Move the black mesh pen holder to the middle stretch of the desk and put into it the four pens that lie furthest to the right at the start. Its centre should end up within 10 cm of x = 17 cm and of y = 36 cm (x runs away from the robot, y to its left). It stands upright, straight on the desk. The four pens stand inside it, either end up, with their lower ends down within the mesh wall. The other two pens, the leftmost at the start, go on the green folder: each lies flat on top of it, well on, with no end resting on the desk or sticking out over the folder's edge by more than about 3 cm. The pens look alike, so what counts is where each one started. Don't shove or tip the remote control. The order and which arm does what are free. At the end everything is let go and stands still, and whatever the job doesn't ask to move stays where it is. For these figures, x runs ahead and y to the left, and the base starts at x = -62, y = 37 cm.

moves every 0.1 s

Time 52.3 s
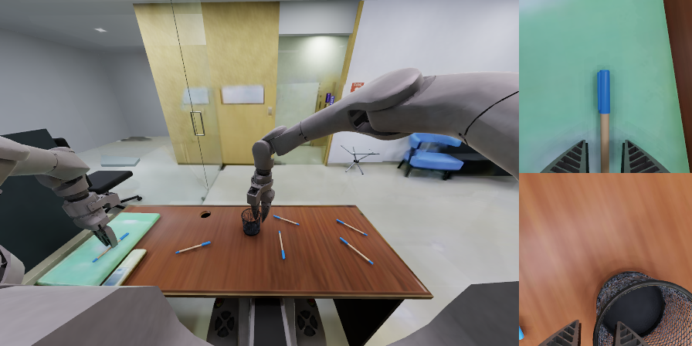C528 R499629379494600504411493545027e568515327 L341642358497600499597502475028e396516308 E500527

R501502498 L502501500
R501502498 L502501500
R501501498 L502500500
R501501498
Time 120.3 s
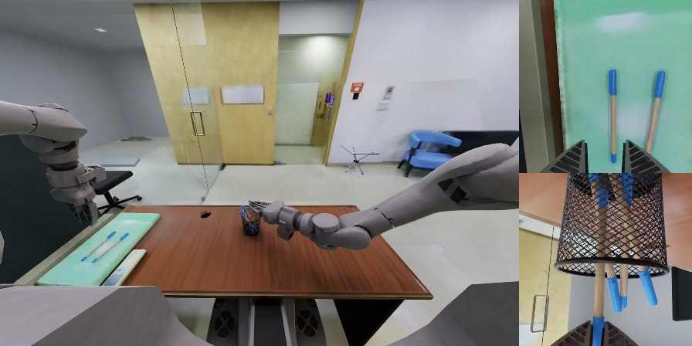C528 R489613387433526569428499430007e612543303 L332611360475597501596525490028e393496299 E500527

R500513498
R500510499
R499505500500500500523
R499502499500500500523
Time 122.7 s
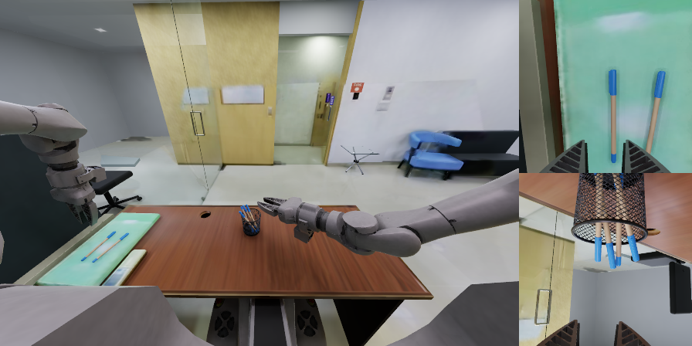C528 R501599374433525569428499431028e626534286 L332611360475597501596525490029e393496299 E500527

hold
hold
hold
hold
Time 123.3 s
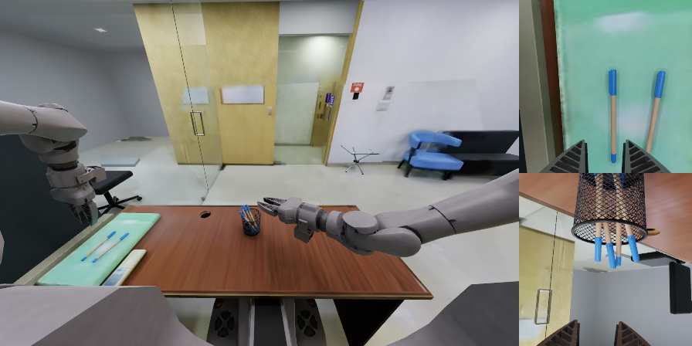C528 R501599374433526569428499431028e626534286 L332611360475597501596525490029e393496299 E500527

done
